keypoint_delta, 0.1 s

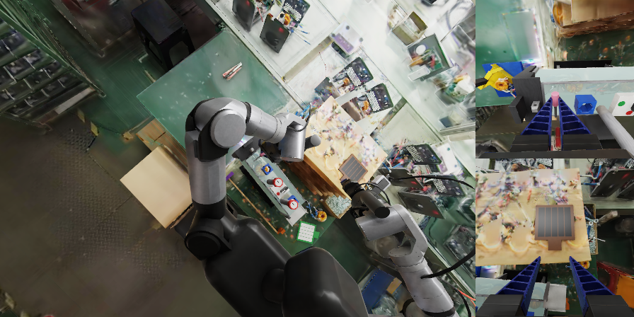R 582 716 -36, 38 85 36, 69 0 -72, 60. L 242 802 103, 1 100 0, 63 -1 -78, 14. Camera 1058, 15 98 10, 99 -16 0

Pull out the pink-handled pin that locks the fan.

R500500500497500503503501497 L499505498490500512508500490
